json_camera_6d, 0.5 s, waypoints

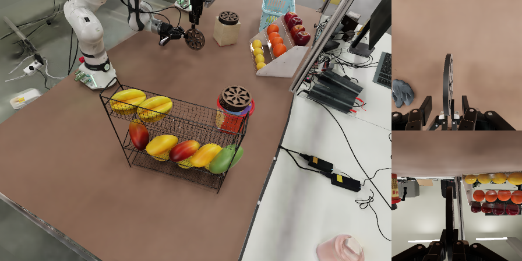R -57 -586 1309, 91 37 -19, 41 -72 55, 10. L -3 -615 1225, -6 58 82, -42 73 -55, 49. Camera 871, 6 -58 -81
{"right": {"position": [-0.057, -0.586, 1.309], "rotation": [-0.071, 0.581, 0.811, 0.409, -0.724, 0.555], "gripper": 0.010}, "left": {"position": [-0.003, -0.615, 1.225], "rotation": [0.908, 0.372, -0.194, -0.415, 0.728, -0.546], "gripper": 0.049}}

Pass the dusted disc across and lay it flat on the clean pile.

{"right": {"position": [-0.057, -0.586, 1.309], "rotation": [-0.069, 0.581, 0.811, 0.408, -0.726, 0.554], "gripper": 0.000}, "left": {"position": [-0.003, -0.596, 1.260], "rotation": [0.907, 0.374, -0.193, -0.415, 0.726, -0.548], "gripper": 0.050}}
